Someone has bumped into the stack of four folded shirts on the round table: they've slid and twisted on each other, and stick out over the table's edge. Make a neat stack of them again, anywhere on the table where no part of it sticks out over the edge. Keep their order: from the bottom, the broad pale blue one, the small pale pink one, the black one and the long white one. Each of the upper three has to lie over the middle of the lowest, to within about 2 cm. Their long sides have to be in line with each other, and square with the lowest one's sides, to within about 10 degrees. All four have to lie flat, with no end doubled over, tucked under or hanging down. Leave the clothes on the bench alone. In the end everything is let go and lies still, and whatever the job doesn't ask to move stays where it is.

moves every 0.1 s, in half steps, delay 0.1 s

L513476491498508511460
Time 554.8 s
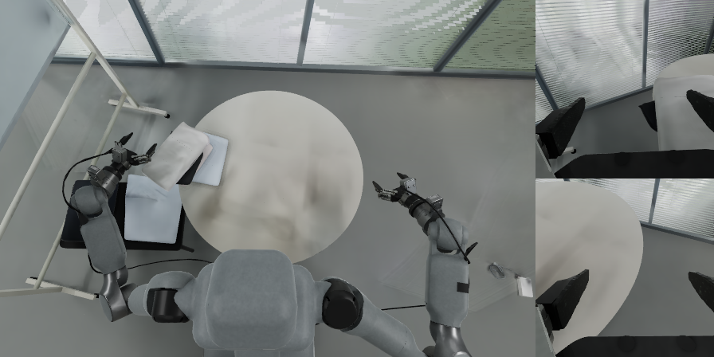C572 R610753336472558577594500535101e619719188 L386750375541525588591500458100e381764227

L527450482496516522460
L548422468493524536460
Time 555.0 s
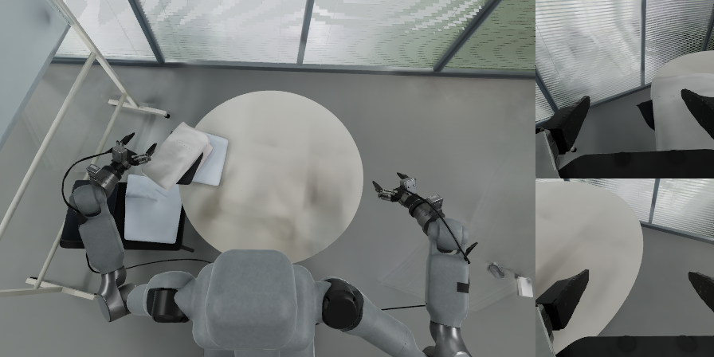C572 R610753336472558577594500535101e619719188 L389746373544530585588505453072e377759228

L562416456491528544460e412382494
L583426441492532549467e416370487
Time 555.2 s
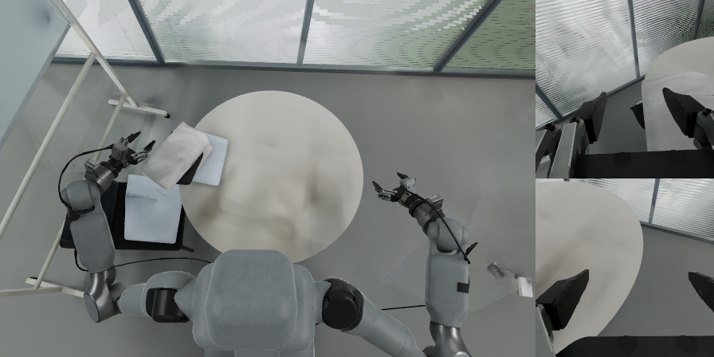C572 R610753336472558577594500535101e619719188 L393740370546537581584513447054e371752228

L595450429490534550478
L606484421489536548492
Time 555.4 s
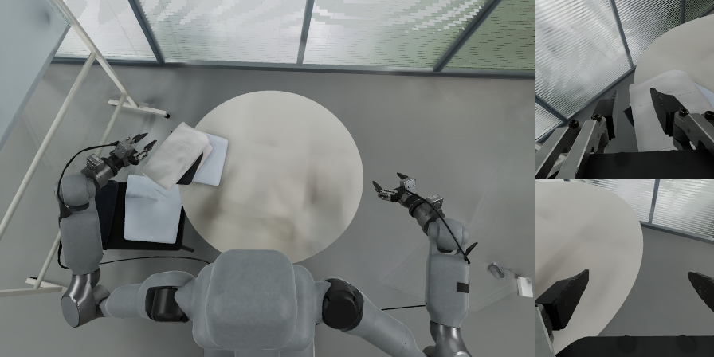C572 R610753336472558577594500535101e619719188 L401733364547547574574525437032e363740227

L606502421489534548500
L604534422489534548500e469408504
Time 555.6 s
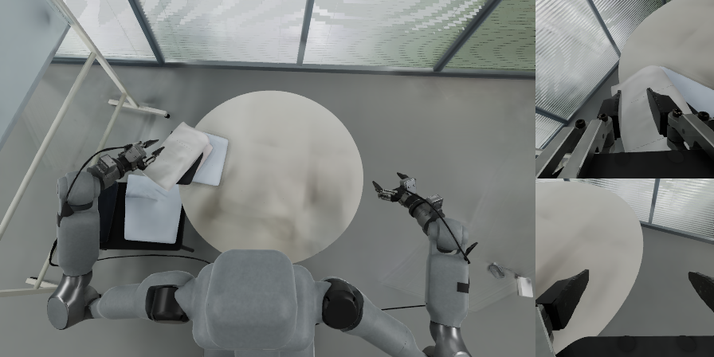C572 R610753336472558577594500535101e619719188 L413732354546561565558535426027e358729227

L601552427490536550500e472402512
L589580435487536549500
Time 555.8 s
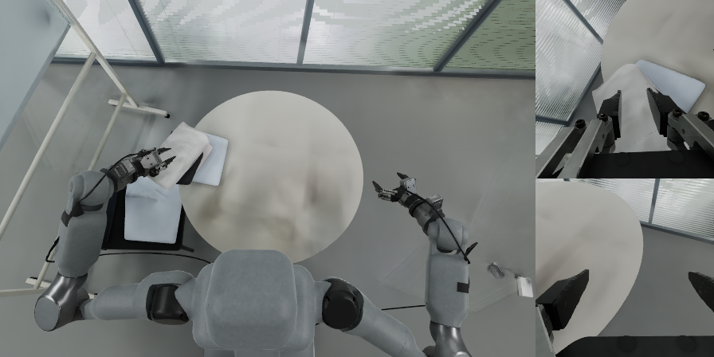C572 R610753336472558577594500535101e619719188 L421735349543568559546540421027e356722228

L583592441487534549500
L570608453487534549500
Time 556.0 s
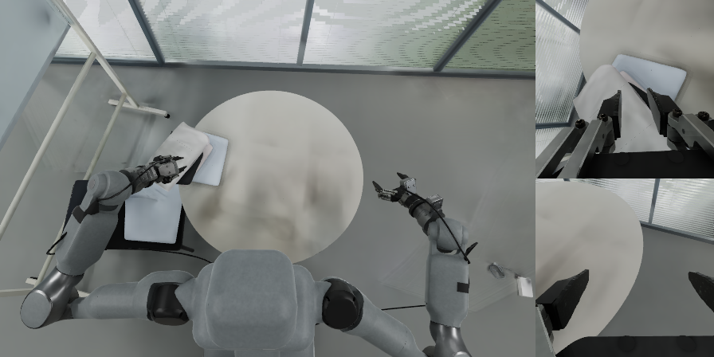C572 R610753336472558577594500535101e619719188 L431745342535579550525544414027e354707232

L561620459486536551500
L541626472486534548500
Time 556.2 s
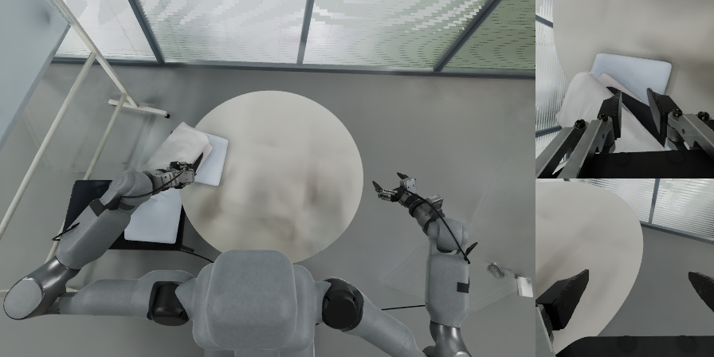C572 R610753336472558577594500535101e619719188 L438756339526586544507544410027e354691241

L530628480485532546500
L517606489487524535500e570386629
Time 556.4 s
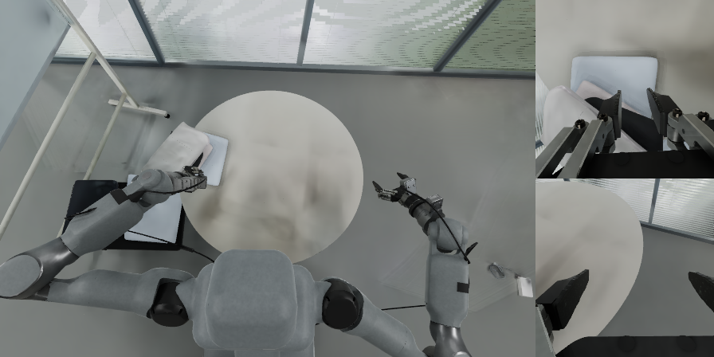C572 R610753336472558577594500535101e619719188 L441768338517591538490540409027e359675253

L508580497490520528500e569420606
L497542502494510516500
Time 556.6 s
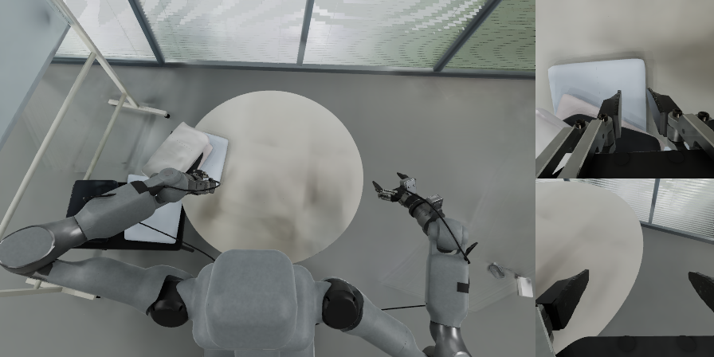C572 R610753336472558577594500535101e619719188 L442774337512593535481537409027e364668262

L499514498
L500500500
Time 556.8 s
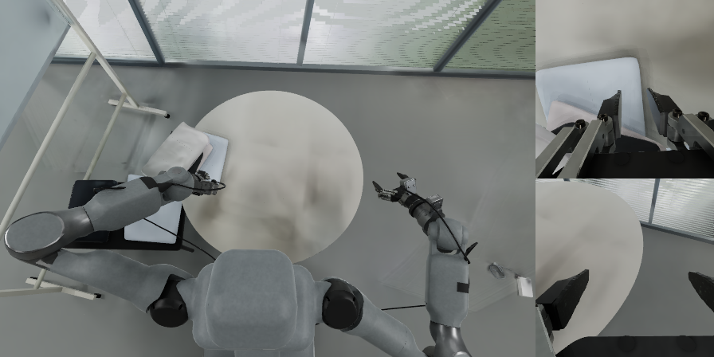C572 R610753336472558577594500535101e619719188 L442778337508594533477534409027e368665267

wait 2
L504514507
L509530513
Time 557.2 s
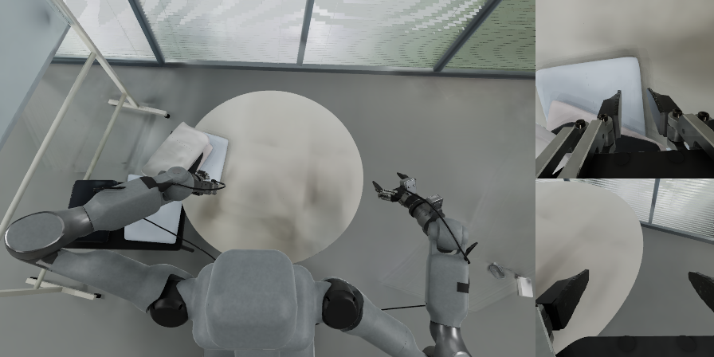C572 R610753336472558577594500535101e619719188 L442779338508594533477534409027e368665268

L506534513
L504530509e523484528
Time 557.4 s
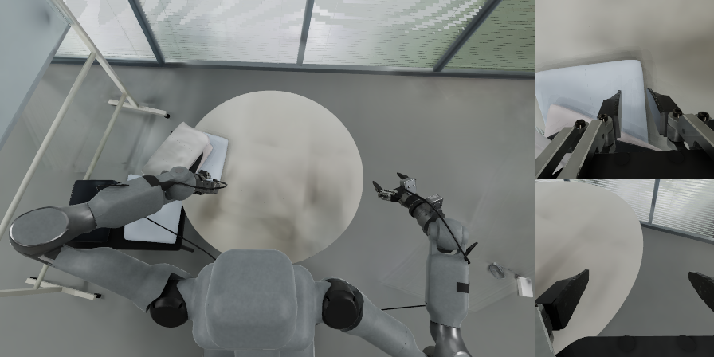C572 R610753336472558577594500535101e619719188 L443782339508594533477534409027e370665271

L502516506e518480517
L494506502
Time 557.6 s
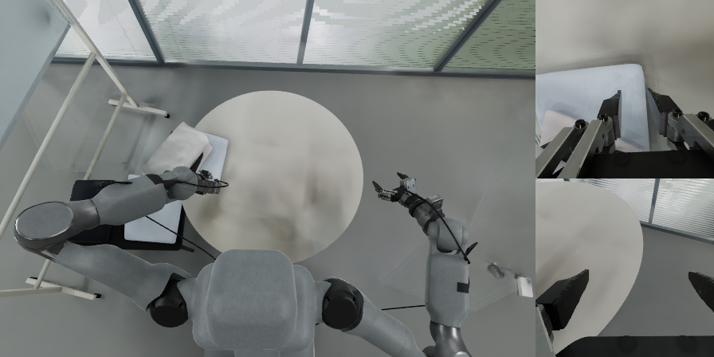C572 R610753336472558577594500535101e619719188 L443784340509594533477534409027e371664273

hold
hold
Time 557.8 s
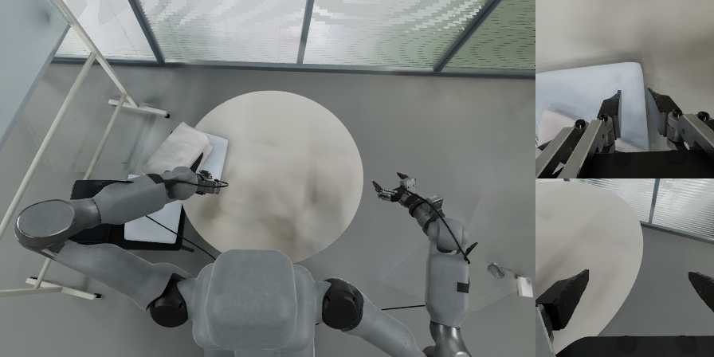C572 R610753336472558577594500535101e619719188 L443784340508594532477534409027e372663273

L499500503502500499473
L499500503502500499473
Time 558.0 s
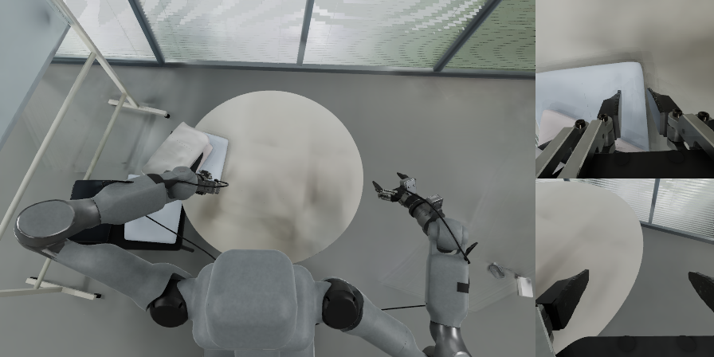C572 R610753336472558577594500535101e619719188 L443784340508594533477534409018e372663273

L500500500500500500482
L498498501501500502491
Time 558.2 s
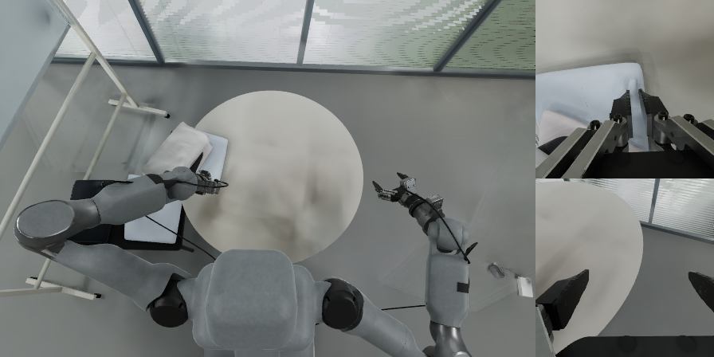C572 R610753336472558577594500535101e619719188 L443784340509594533477534409010e372663273

L498500501500500500491
L498500501500500500491
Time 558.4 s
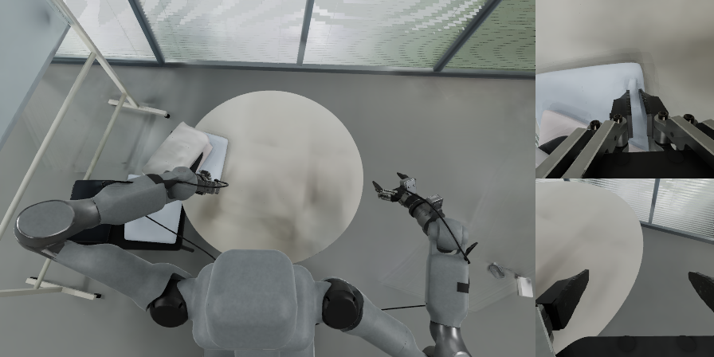C572 R610753336472558577594500535101e619719188 L443784340508594533477534409010e372663273

L528496495500512500491
L557494488500524500491
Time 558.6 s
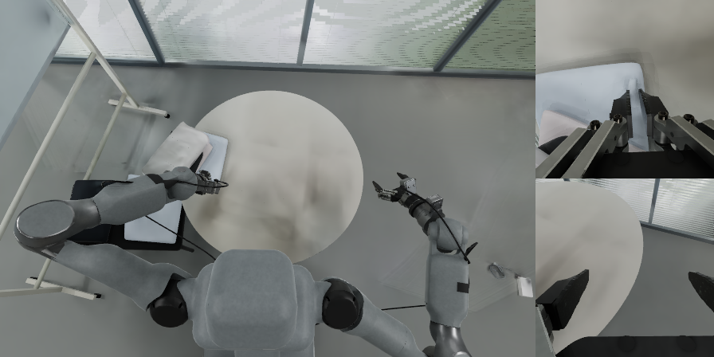C572 R610753336472558577594500535101e619719188 L443784340509594533476534409010e372663274

L576494485500530500491
L573498482500530500491e547468538
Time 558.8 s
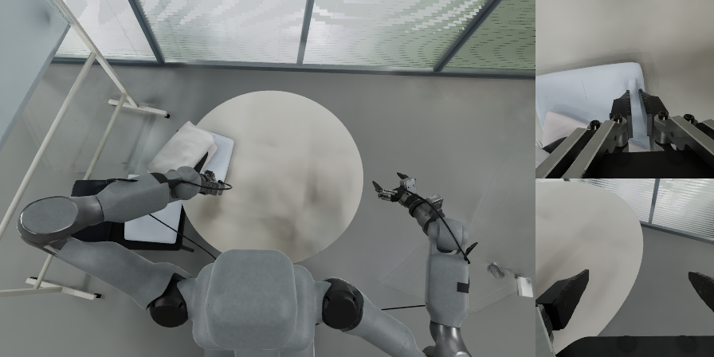C572 R610753336472558577594500535101e619719188 L449783339511594532468534411010e375661277

L544500487500518500491e532476522
L514500493500506500491
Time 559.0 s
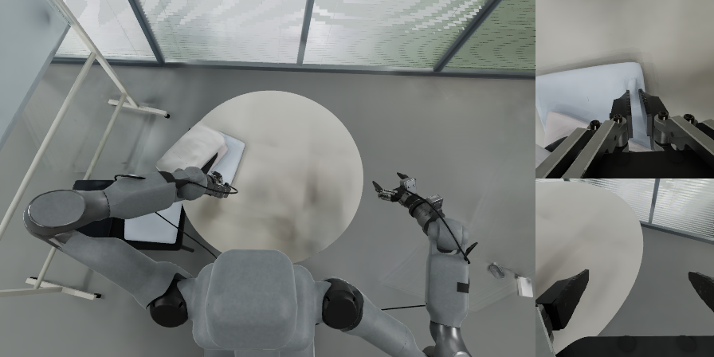C572 R610753336472558577594500535101e619719188 L456783337514594531459534415010e379659280

L502502496
L502502496
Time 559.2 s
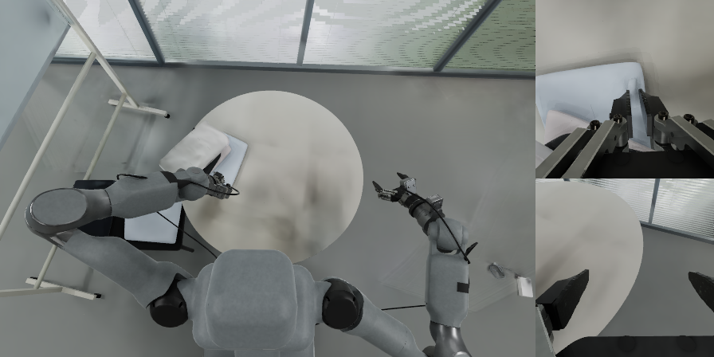C572 R610753336472558577594500535101e619719188 L456783337514594531459534415010e379658280

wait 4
L501500497499502498518
L501498497499502498518
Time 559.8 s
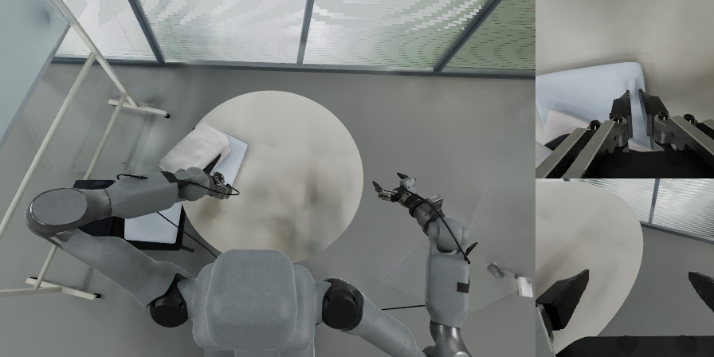C572 R610753336472558577594500535101e619719188 L456783337515594531459534415010e379658280

L497484495500500500515
L493468493501500502505e503470476
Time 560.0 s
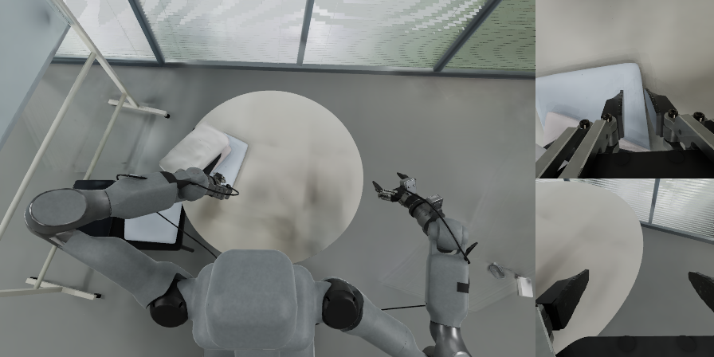C572 R610753336472558577594500535101e619719188 L456782336515594531459534415026e379657279

L477444487502496499500e487464441
L458426485503492501500
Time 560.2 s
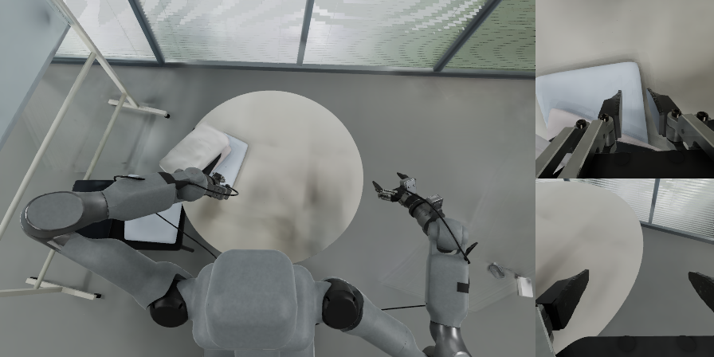C572 R610753336472558577594500535101e619719188 L455778335515594531460534415026e378654274

L430426492504488499500
L407434498506488498500
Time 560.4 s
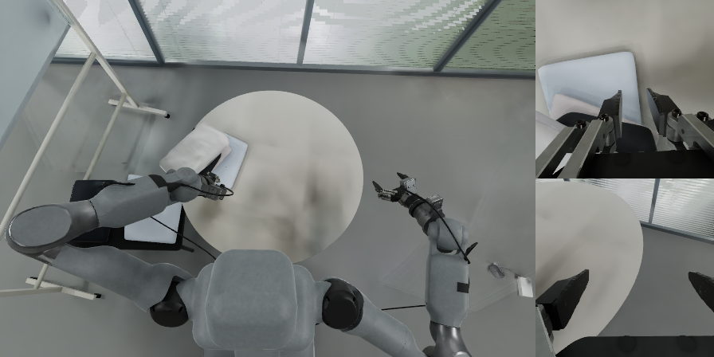C572 R610753336472558577594500535101e619719188 L449770333513594532463535414026e373653264

L410462505505488497500
L427482510505490497500
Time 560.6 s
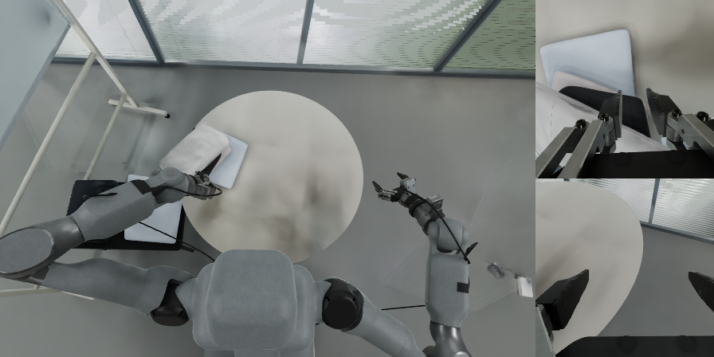C572 R610753336472558577594500535101e619719188 L439766333513593534467537413026e368656254

L458494509
L484496506
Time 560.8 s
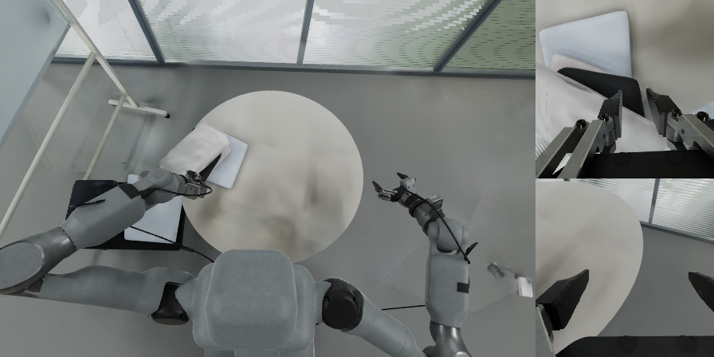C572 R610753336472558577594500535101e619719188 L434766334513593535469537413026e366657250

L498498504
hold
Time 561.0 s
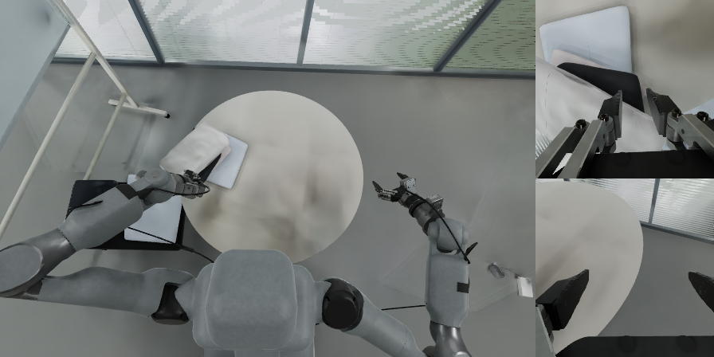C572 R610753336472558577594500535101e619719188 L434765334513593536469538413026e365658250

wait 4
L503518505
L508534512500496500500
L506538513
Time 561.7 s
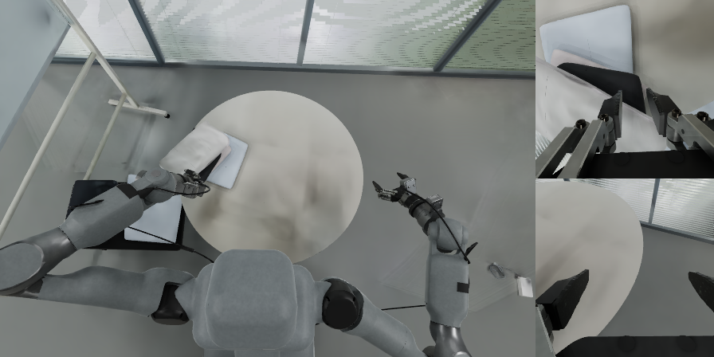C572 R610753336472558577594500535101e619719188 L435767335513593536470538413026e366658251

L505532511
L502516506
